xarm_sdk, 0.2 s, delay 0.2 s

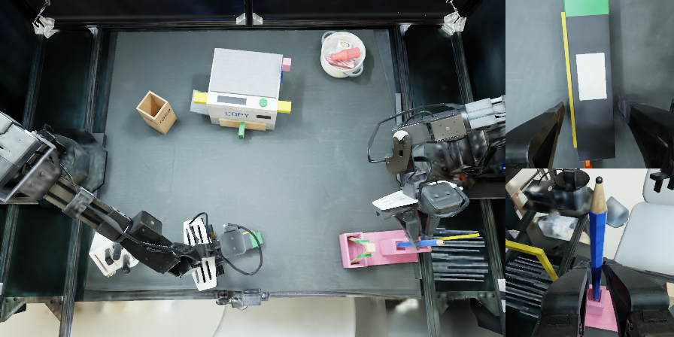R -206 -333 194, -88 -25 -41, -27 96 -1, 10. L -209 81 22, 9 -36 -93, -97 -26 1, 56. Camera -236 -4 906, 25 0 -97, -1 -100 0
right.set_servo_cartesian([-206.4, -333.1, 194.3, -178.6, -65.5, -165.8])
right.set_gripper_position(144)
left.set_servo_cartesian([-208.8, 81.0, 21.9, 179.6, -22.0, -74.8])
left.set_gripper_position(799)

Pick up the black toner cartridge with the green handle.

right.set_servo_cartesian([-206.4, -334.8, 191.6, -179.1, -65.4, -165.1])
right.set_gripper_position(0)
left.set_servo_cartesian([-207.8, 83.0, 18.7, 180.0, -21.8, -75.1])
left.set_gripper_position(813)
